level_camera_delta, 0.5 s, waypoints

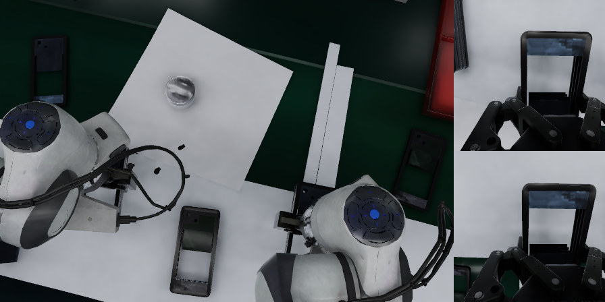R 152 834 25, -2 100 -2, -98 -2 19, 78. L -235 838 109, -1 100 -8, -100 0 7, 78. Camera 898, 0 98 21, 100 0 0

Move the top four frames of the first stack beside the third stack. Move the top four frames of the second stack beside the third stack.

R439495475502500497459 L540493447504496500460
